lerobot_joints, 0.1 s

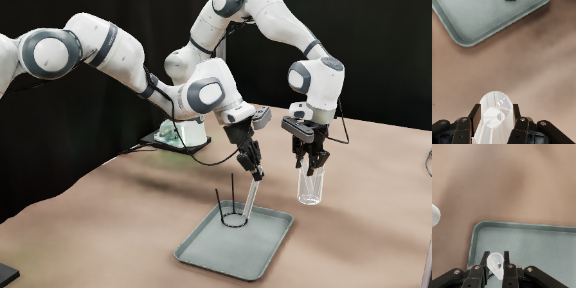R joints 67 40 -15 -85 -17 140 58, 492 88 172, 44 4 -90, 15 -99 3, 21. L joints 1 33 -28 -99 14 119 85, 570 279 128, -17 2 -99, -88 45 16, 46. Camera 954 -1038 767, -43 82 -38, 88 47 0
{"right_j1.pos": 67.3, "right_j2.pos": 40.0, "right_j3.pos": -14.8, "right_j4.pos": -85.5, "right_j5.pos": -17.2, "right_j6.pos": 139.8, "right_j7.pos": 58.5, "right_grip.pos": 24, "left_j1.pos": 1.1, "left_j2.pos": 33.1, "left_j3.pos": -28.2, "left_j4.pos": -99.1, "left_j5.pos": 14.2, "left_j6.pos": 119.2, "left_j7.pos": 85.0, "left_grip.pos": 53}

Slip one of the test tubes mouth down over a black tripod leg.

{"right_j1.pos": 68.0, "right_j2.pos": 41.8, "right_j3.pos": -15.8, "right_j4.pos": -85.2, "right_j5.pos": -18.4, "right_j6.pos": 142.0, "right_j7.pos": 60.4, "right_grip.pos": 0, "left_j1.pos": 1.1, "left_j2.pos": 33.1, "left_j3.pos": -28.2, "left_j4.pos": -99.1, "left_j5.pos": 14.2, "left_j6.pos": 119.2, "left_j7.pos": 85.0, "left_grip.pos": 53}
